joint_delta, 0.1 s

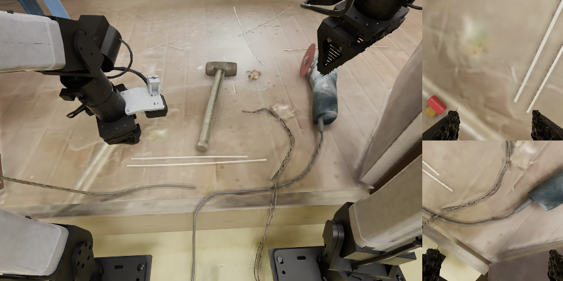R joints -11 87 93 -87 -8 -47, 282 -234 244, 16 12 -98, 60 -80 0, 79. L joints -8 81 50 -43 2 64, 281 163 89, 26 -7 -96, -93 -30 -22, 55. Camera -78 -10 483, 63 0 -78, -4 -100 -3

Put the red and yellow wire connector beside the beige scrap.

R500500500500500500501 L565523535490548425501
